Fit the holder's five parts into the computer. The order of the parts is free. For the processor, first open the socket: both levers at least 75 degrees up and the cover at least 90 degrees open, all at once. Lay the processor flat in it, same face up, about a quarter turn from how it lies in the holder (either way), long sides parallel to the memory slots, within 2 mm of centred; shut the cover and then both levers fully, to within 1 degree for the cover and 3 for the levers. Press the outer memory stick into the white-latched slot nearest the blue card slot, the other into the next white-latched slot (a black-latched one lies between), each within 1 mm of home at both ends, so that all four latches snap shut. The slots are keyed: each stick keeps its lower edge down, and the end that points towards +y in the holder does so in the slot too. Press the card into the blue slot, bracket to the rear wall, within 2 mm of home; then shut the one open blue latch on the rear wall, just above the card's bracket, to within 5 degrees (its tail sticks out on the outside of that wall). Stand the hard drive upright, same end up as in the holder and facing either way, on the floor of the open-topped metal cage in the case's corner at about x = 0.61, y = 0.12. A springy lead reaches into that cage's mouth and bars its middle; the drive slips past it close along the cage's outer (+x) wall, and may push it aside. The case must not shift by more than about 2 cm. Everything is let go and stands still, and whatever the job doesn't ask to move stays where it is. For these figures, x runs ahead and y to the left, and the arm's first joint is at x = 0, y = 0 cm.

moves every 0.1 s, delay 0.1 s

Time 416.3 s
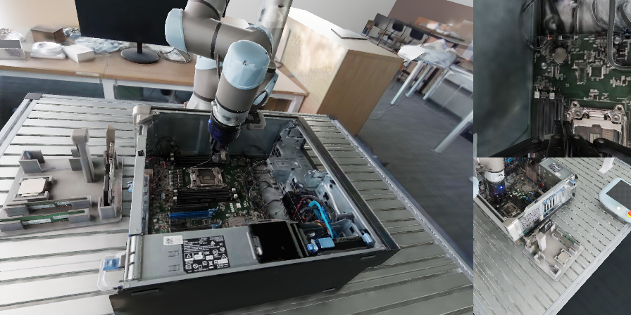C540 R508610374495597523523524406003

R484482496503500502497
R482483496503500501497
R480484495503500501496
R479485495503500501496
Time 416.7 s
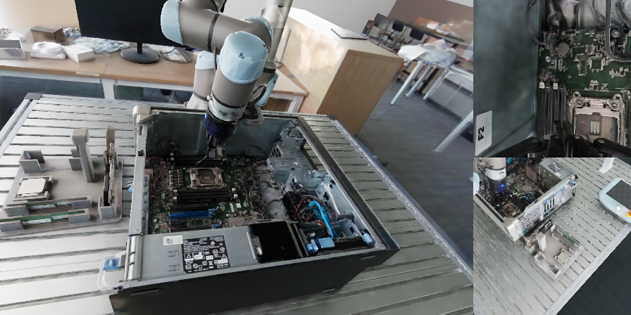C540 R505606373494596526523527406004

R478487495503500501496
R477489494
R477492494
R477494494
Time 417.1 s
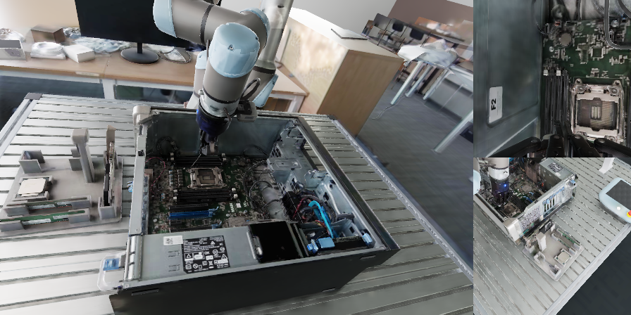C540 R500603372494596528523528407005

R477496494
R478498494
R481499495
R484500496
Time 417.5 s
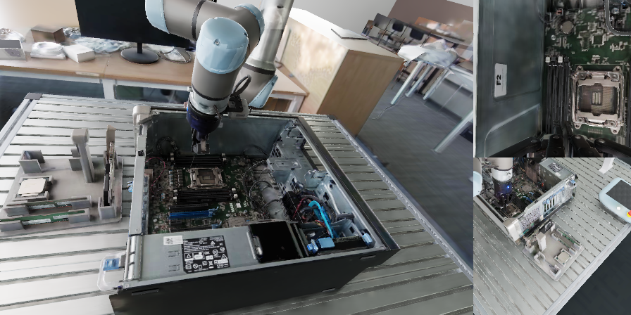C540 R495602371493596528523529407005

R489501497
R493501498
R496501499
R497501499
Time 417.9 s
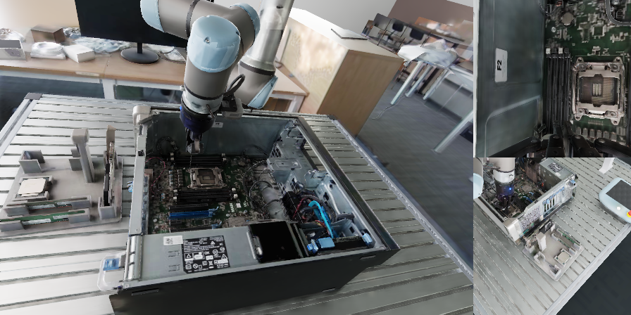C540 R493602370493596528523529407005

R498500499
hold
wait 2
R499500500500500501514
R499500500500500501508
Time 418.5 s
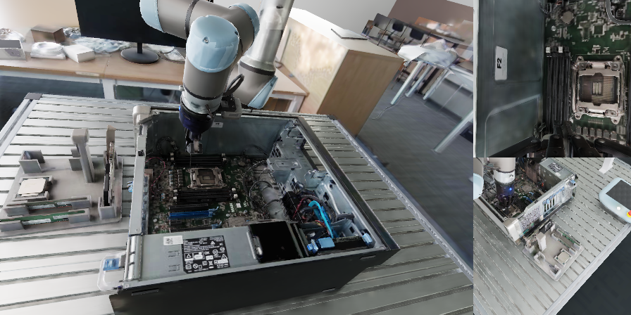C540 R493602370493596528523529407005

R499500500500500501508
R499500500500500501508
R501493497
R501485495
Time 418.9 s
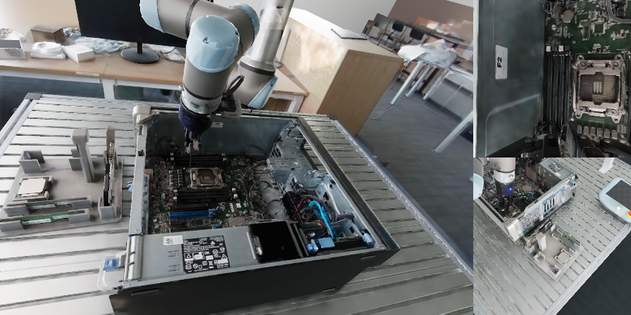C540 R492602370493596528522529407013

R503476485497500499521
R505468477494500498521
R509474457481500495521
R513481440470500492521
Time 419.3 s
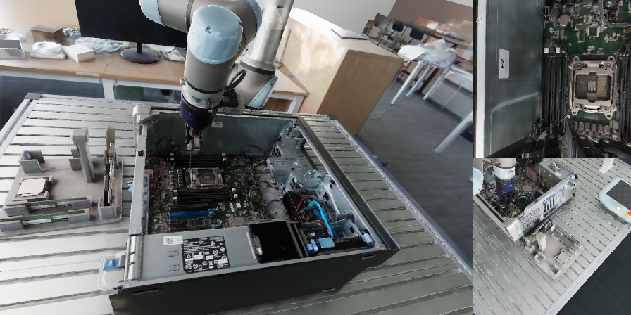C540 R493597367494597525522526406025

R513497435466499491508
R512510437466500491500
R509531453475499494500
R506547467483500496500
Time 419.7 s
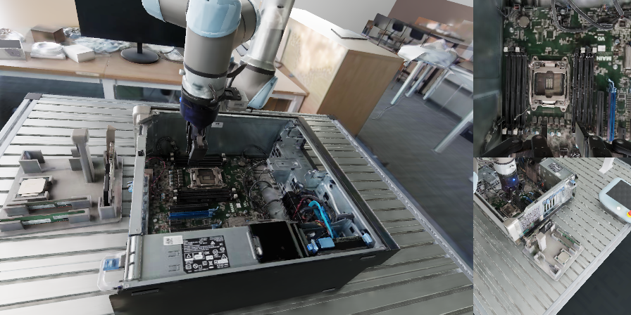C540 R496596353499600501523501403034

R503551481491500498500
R502549490495500499500
R501536495
R500523498
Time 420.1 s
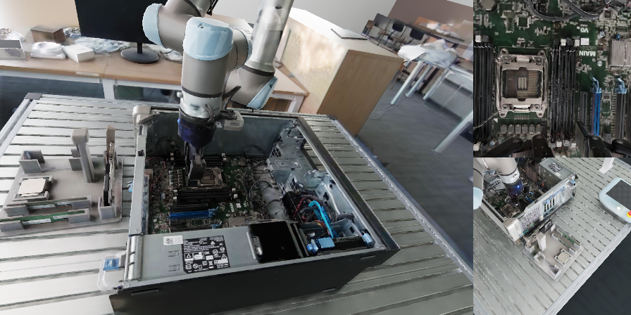C540 R497607347502600490523490403034

R500513499
R500506500
R500503500
hold
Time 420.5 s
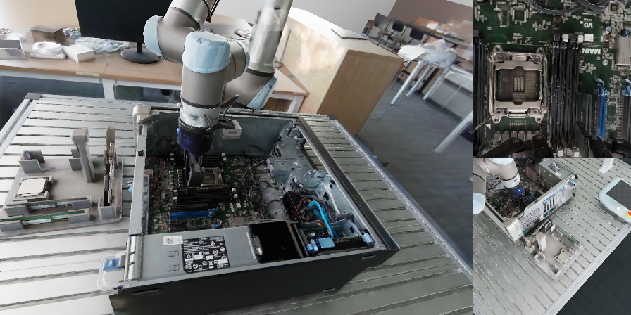C540 R497611347502599489523489403034

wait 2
R499507500
R499513499
R499516500
R499517500
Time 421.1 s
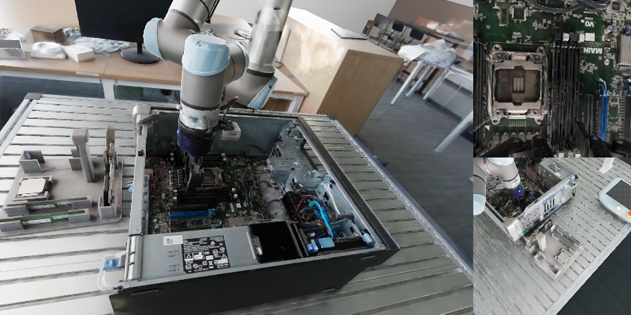C540 R497613347502599489523489403034

R499514500
R499511500
R500507500
R500504500
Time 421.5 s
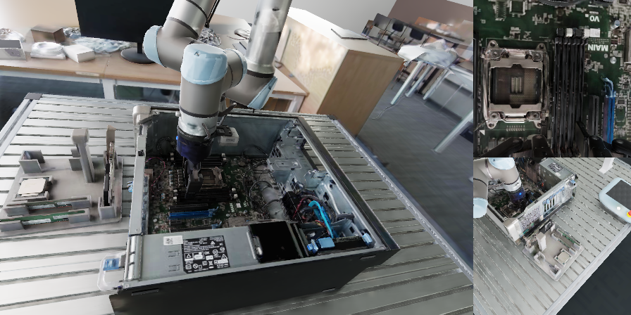C540 R497617347502599489523489403034

hold
hold
hold
hold
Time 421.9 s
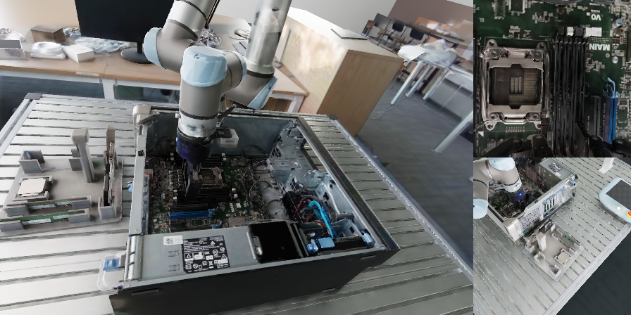C540 R497617347502599490523489403034

R500499499
R500499498
R501499497
R501499496
R501499496
R501499497
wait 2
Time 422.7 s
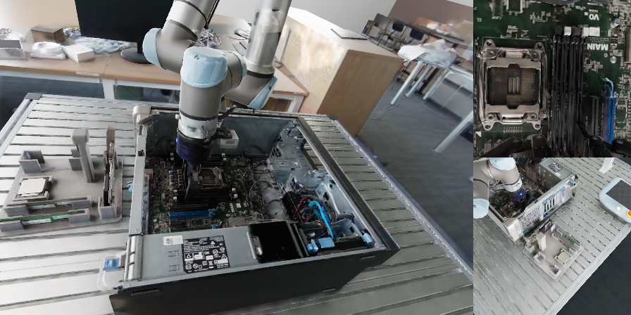C540 R497617346502599490523490403034

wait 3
R500497499
R500494499
R500492499
R500490499
R500492502502500500500
R500494505505500501500
R500497510508500502500
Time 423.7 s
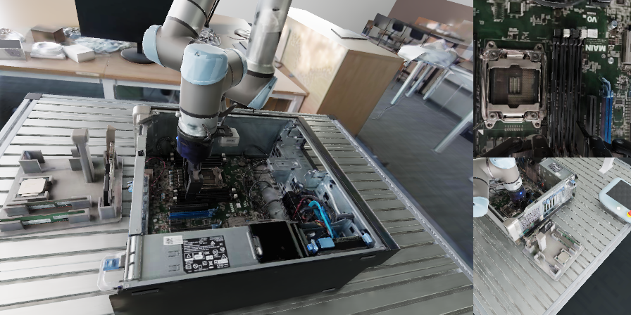C540 R497615346502600491523491403034

R500500514510500503500
R500502512508500502481
R500504510506500502480
R500503506504500501480
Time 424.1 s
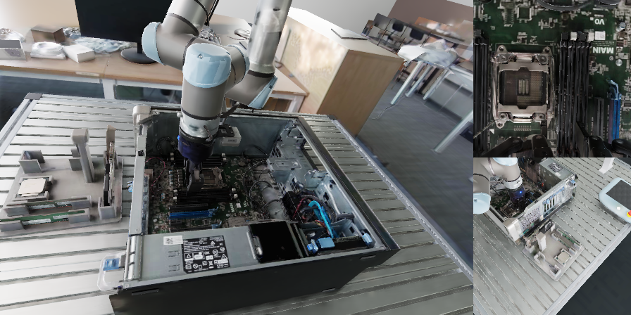C540 R497616349500600498523498403034

R500502504
R500501502501500500479
R500500501501500500486
R500500500500500500486
